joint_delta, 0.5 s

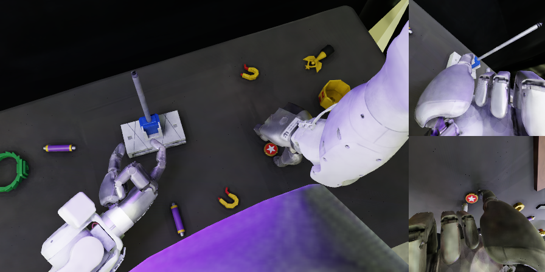R joints 117 -11 -89 107 -54 -43 -25, 397 -222 15, 1 0 -100, -100 1 -1, 41, tips -33 -70 202, -28 -119 200, -14 -76 99, 6 -79 90, 22 -88 79. L joints 27 -43 34 94 103 -13 -24, 468 58 125, 96 -27 12, -28 -96 9, 50, tips -50 67 198, -46 127 199, -18 73 100, 1 74 93, 22 80 85. Camera 187 29 789, 35 -14 -93, -37 -93 0

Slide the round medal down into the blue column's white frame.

R497500501496501501501495t501498499i500501500 L500500500500500500500502t500500500i500500500r500500500
